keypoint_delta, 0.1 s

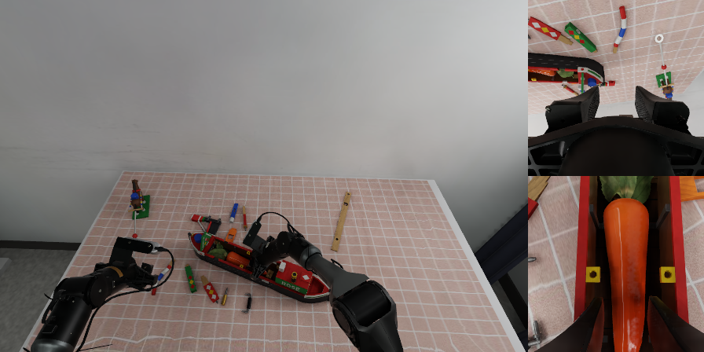R -41 834 436, -48 86 18, 38 1 93, 30. L -321 678 341, 3 80 60, -98 -9 18, 44. Camera 890, 0 71 70, 100 0 0

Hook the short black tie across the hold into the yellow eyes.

R515457495501499505499500496 L545514537512513495524525441
